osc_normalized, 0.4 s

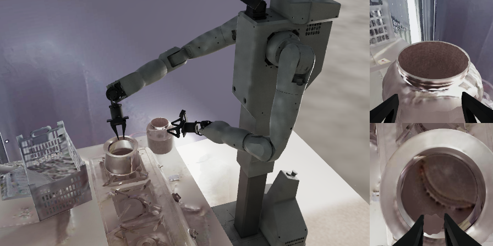R 731 -29 318, -1 46 -89, 100 -8 -5, 23. L 422 -240 165, 80 -57 -19, -58 -81 1, 69. Base. Head 0 54. Camera 900 1447 1393, -26 -78 -56, -95 32 0

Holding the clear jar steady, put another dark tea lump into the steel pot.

[0.096, 0.218, -0.194, 0.009, -0.009, 0.005, 0.59, 0.000, 0.000, -0.004, 0.000, 0.000, 0.000, -0.53, 0.000, 0.000, 0.000, 0.000, 0.000]
